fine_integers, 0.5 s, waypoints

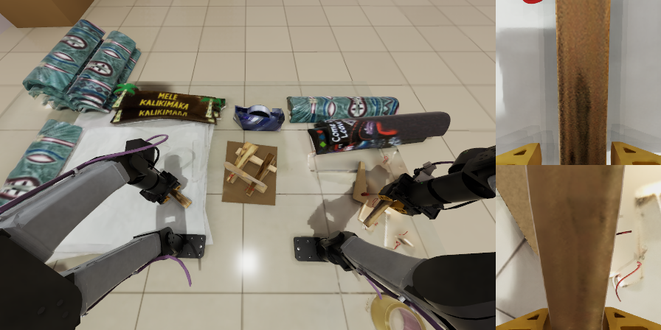R 146 -420 112, 1 0 -100, -74 -67 -1, 23. L 175 294 26, -2 -1 -100, 82 -57 -1, 33. Camera 60 6 563, 40 1 -92, 2 -100 0
14642,-42045,11225,-28649,12709,-69,2300,17507,29404,2590,-27775,-14636,382,3283

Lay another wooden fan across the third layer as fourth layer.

23344,-26421,11813,-31198,2331,671,1702,17555,29079,1971,-27810,-14651,8,3128
